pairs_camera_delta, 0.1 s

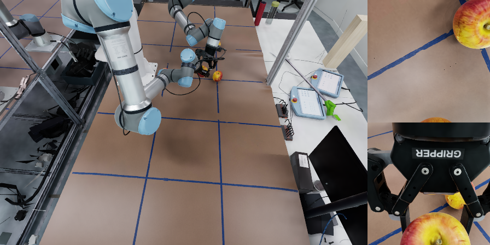R 118 -335 1284, 31 7 95, 82 47 -31, 88. L 138 -361 1300, -25 79 55, 82 48 -31, 71. Camera 996, 1 -57 -82

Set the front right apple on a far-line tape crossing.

R: position x=+0 y=+1 z=+1 rotation rx=-0.1 ry=+0.0 rz=+0.1 grip=-41 | L: position x=+0 y=+0 z=+0 grip=-40
